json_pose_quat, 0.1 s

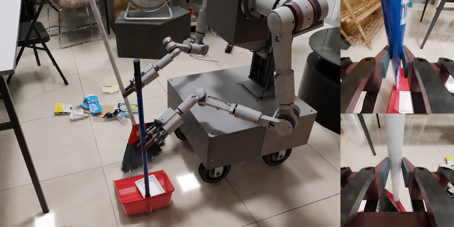R 548 -132 435, 82 -5 -58, -5 -100 3, 21. L 568 255 408, 84 19 -50, 22 -98 -1, 19. Base. Camera 779 1176 1209, -28 -78 -56, -94 34 0
{"right": {"position": [0.548, -0.132, 0.435], "rotation": [0.022, 0.888, -0.014, 0.460], "gripper": 0.021}, "left": {"position": [0.568, 0.255, 0.408], "rotation": [0.059, -0.863, -0.091, -0.494], "gripper": 0.019}, "base": [0.000, 0.000, 0.000]}

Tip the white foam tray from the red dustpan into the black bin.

{"right": {"position": [0.554, -0.134, 0.435], "rotation": [0.021, 0.888, -0.001, 0.460], "gripper": 0.000}, "left": {"position": [0.569, 0.260, 0.409], "rotation": [0.057, -0.863, -0.094, -0.494], "gripper": 0.000}}
